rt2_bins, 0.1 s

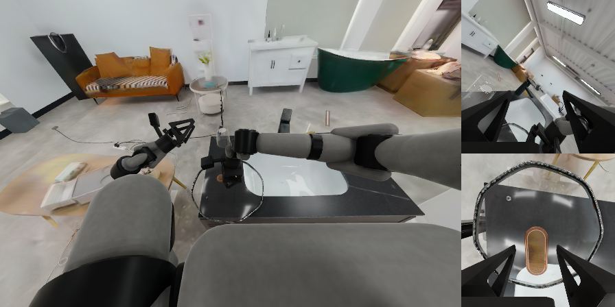R 402 99 63, -3 23 -97, 99 13 0, 72. L 513 223 247, 59 -76 27, -66 -26 70, 90. Base. Camera 63 62 554, 70 4 -72, 1 -100 -5

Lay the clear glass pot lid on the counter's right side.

0 128 128 127 128 128 128 173 128 128 128 128 128 128 1 128 128 128
